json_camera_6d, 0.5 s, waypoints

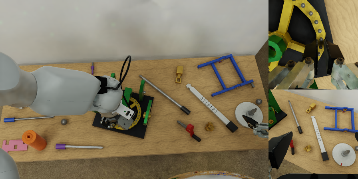R 356 57 751, -33 -36 87, 90 -41 17, 98. L -77 135 999, 1 42 91, -53 77 -35, 13. Camera 1214, 0 -41 -91
{"right": {"position": [0.356, 0.057, 0.751], "rotation": [-0.295, -0.838, -0.459, 0.896, -0.410, 0.173], "gripper": 0.098}, "left": {"position": [-0.077, 0.135, 0.999], "rotation": [0.851, 0.473, -0.229, -0.525, 0.773, -0.354], "gripper": 0.013}}

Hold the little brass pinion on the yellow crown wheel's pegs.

{"right": {"position": [0.356, 0.057, 0.751], "rotation": [-0.295, -0.838, -0.459, 0.896, -0.409, 0.172], "gripper": 0.098}, "left": {"position": [-0.077, 0.121, 0.969], "rotation": [0.851, 0.472, -0.231, -0.526, 0.774, -0.353], "gripper": 0.033}}
